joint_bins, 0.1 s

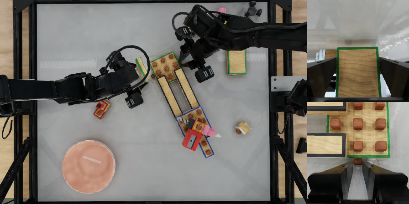R joints -33 109 57 -20 -26 126, 140 -104 18, -21 46 -86, 91 42 0, 13. L joints 8 109 40 28 -13 -11, 96 41 33, 33 -70 -63, 91 42 0, 63. Camera -5 -6 716, 1 1 -100, -1 -100 -1

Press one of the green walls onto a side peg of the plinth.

128 128 128 128 128 128 0 127 130 128 131 127 128 72
